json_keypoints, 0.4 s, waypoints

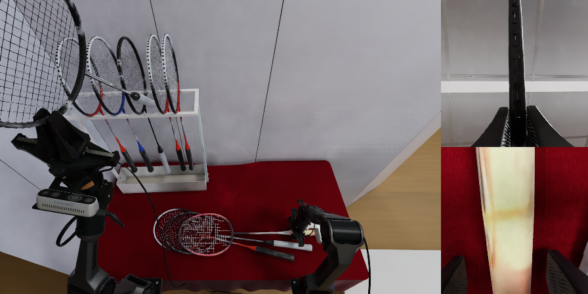R 243 -318 24, 2 3 -100, -100 -1 -2, 50. L 114 247 892, 0 -15 99, -12 -98 -15, 10. Camera -120 1 1124, 62 1 -78, 0 -100 -2
{"right": {"points": [240.7, -321.0, 143.8, 277.4, -317.8, 24.4, 207.8, -318.2, 23.3]}, "left": {"points": [114.6, 265.2, 773.9, 112.5, 232.1, 890.2, 116.3, 261.8, 894.8]}}

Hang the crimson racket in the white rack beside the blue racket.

{"right": {"points": [239.3, -323.0, 143.1, 251.0, -318.3, 23.4, 231.0, -318.4, 23.1]}, "left": {"points": [191.2, 249.9, 741.9, 204.8, 232.7, 860.3, 205.9, 252.7, 861.3]}}
